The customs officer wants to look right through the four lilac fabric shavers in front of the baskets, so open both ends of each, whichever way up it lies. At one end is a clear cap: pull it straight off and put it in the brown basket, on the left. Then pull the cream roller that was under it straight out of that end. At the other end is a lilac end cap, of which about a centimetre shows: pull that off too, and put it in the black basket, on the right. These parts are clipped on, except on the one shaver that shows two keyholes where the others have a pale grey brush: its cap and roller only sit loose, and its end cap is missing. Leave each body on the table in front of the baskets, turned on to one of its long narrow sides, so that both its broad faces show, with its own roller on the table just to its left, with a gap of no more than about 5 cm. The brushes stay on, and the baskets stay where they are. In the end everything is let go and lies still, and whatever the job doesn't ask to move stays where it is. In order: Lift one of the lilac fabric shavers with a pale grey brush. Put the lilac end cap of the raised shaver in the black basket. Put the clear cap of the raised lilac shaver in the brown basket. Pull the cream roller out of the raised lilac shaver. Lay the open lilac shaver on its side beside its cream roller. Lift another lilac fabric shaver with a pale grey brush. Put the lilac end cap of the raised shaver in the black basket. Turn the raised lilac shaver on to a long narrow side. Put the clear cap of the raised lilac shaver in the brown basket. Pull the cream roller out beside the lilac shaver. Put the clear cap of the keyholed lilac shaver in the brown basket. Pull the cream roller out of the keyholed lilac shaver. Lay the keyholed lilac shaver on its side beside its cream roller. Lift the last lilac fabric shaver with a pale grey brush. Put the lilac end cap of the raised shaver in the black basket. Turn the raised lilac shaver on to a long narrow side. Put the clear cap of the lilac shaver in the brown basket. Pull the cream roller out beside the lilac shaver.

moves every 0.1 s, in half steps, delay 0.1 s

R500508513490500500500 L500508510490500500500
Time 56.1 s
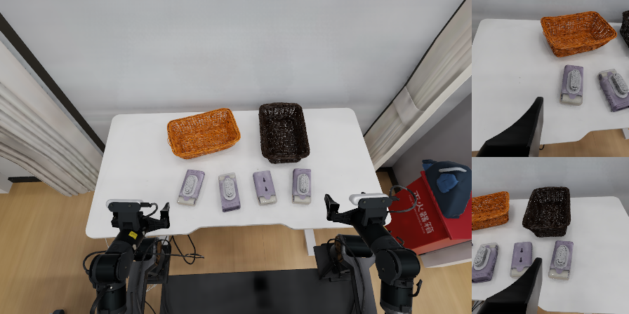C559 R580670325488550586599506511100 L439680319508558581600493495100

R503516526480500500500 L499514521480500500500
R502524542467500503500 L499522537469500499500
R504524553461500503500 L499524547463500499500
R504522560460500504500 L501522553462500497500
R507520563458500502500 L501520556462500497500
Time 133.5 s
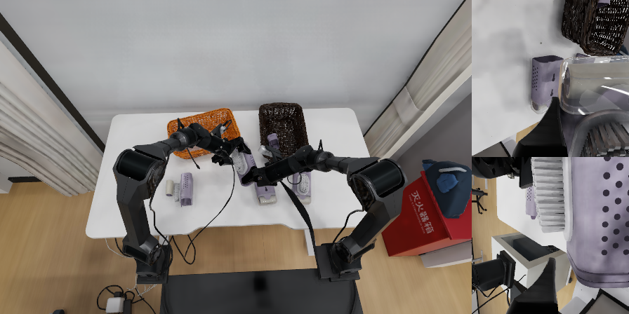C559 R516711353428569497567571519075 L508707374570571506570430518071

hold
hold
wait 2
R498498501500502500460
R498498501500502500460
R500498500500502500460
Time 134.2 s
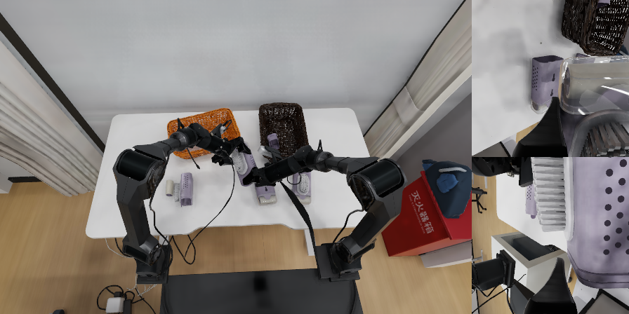C559 R515711352428569497567571519044 L508707374570571506570430518071

R501500502500502500460
R501498502500500500460
R501498502500500500460
R507500479
R511502463
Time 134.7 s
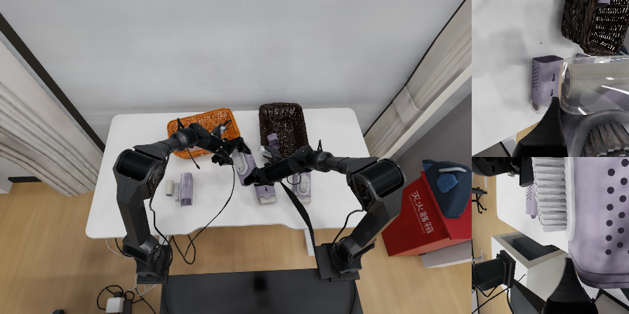C559 R515711352428569497567571519043 L508707374570571506570430518071

R515504455
R514506450 L498500504
R514506450 L493502511
R513508452497494500490 L491502515
R513510452496494498490 L489502519504496502490
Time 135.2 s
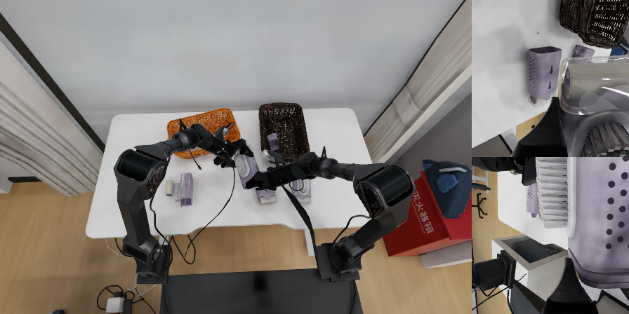C559 R517710348427569501568571518043 L510707371571571502569430518071

R511512453494492499490 L489502519505496503490
R507508461496494498490 L496502508
R503500472 L510502487
R503498475 L514502479497508500490
R505500478 L512502480496506498490
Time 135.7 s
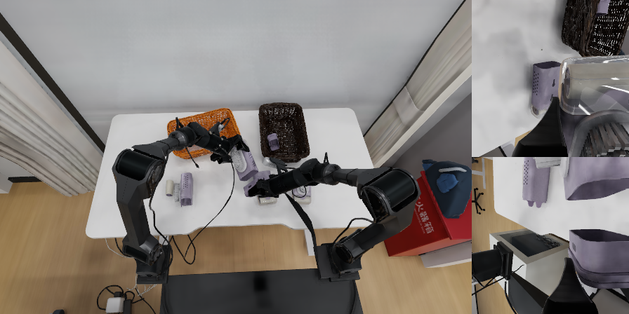C559 R519712341428570498568571518043 L507707376569572509569430519071

R505500483 L509502485497506500490
R504500489 L506502488
R502500493 L502502493
R502500493
R502500493
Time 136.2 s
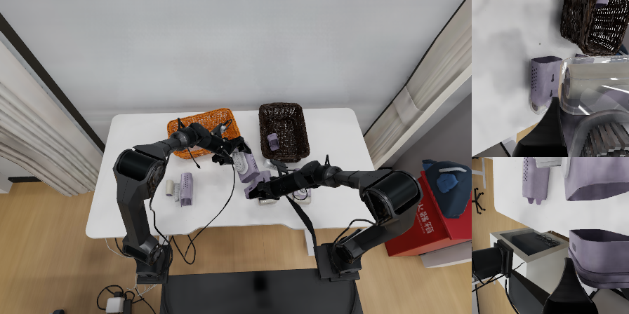C559 R519712340428570498568571517043 L508707375570571506570430518071

R502500493
R501500494
hold
hold
hold
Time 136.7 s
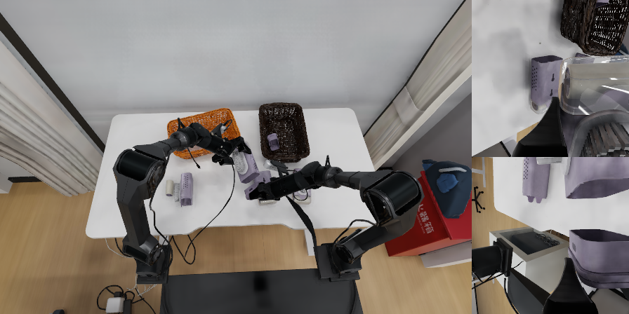C559 R520712339428570498568571519043 L508707374570571506570430517071

hold
R521482494
R544464488
R563456496499500496490
R573460506498500491490
R569468510497500490490
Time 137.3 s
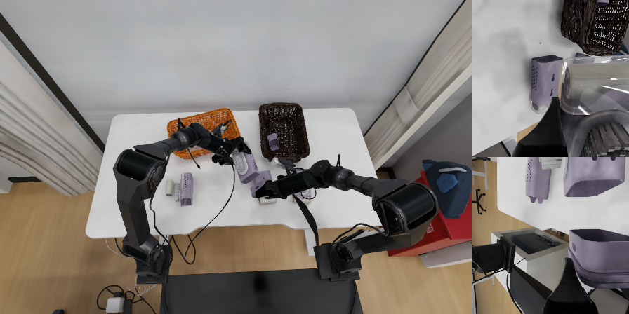C559 R526706339428570500568571519043 L508707374570571506570431517071

R556484535498502484490
R544496559498504478490
R542506579500508474490
R533510561500506480490
R533514561498506478490
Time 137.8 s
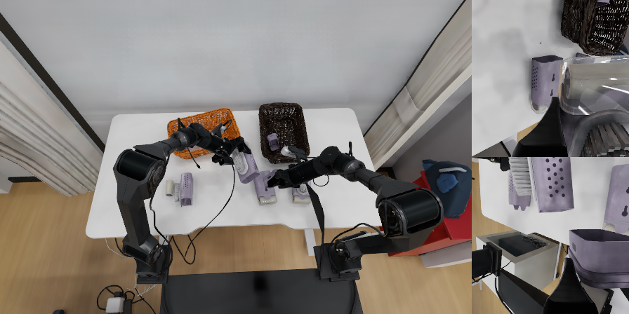C559 R537704349438578502577561517043 L508707374570572506570431518071

R535514570499508476490
R540516583499510473490
R535512564500508480490
R536514566501508479490
R539514571500508477490
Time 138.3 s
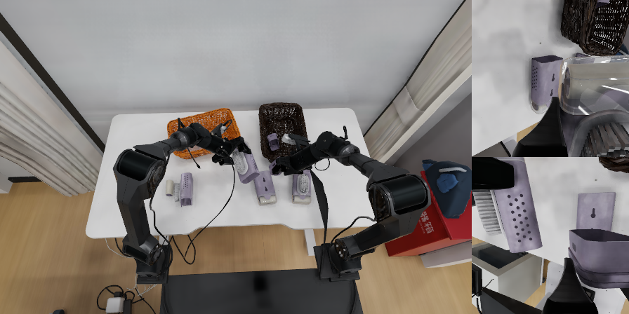C559 R542706361449586505585550515043 L508707374570571506570431518071

R543516583499510473490
R535512564500508477490
R537512563500508477490
R540514570499508476490
R544516582499510473490
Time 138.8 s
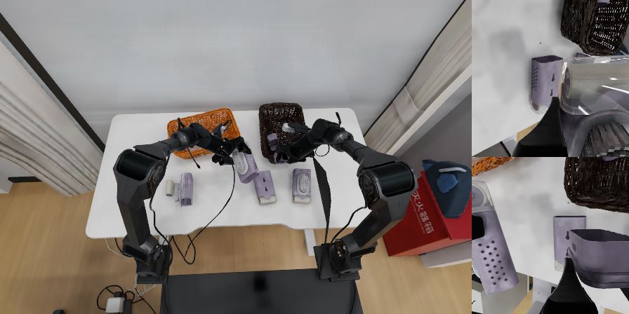C559 R548708376463593507593536511043 L508707374570571506570431518071

R540512563500510477490
R541512565501510479490
R543514571501510476490
R547514582502510473490
R541512565501508476490
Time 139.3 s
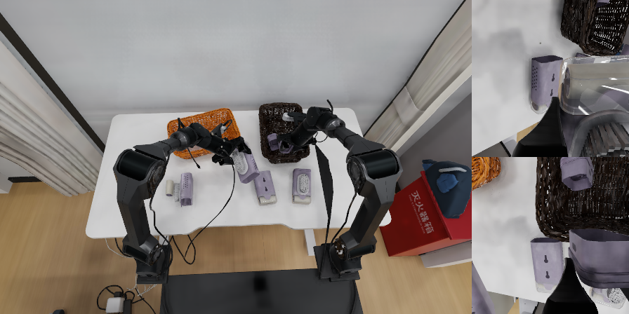C559 R554710389476597509597523508043 L508707374570571506570431518071

R541520562500510477490
R542532566500510477490
R540534563500510477490
R535550551498508481490
R530564538498506484490
